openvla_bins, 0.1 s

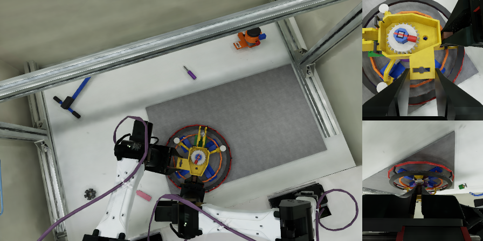R 45 208 856, 7 -7 100, -98 -20 6, 12. L -16 144 842, 44 24 86, -21 96 -16, 38. Camera 956, 0 -19 -98

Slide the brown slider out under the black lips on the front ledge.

128 128 130 127 127 126 0 128 128 128 128 128 128 0
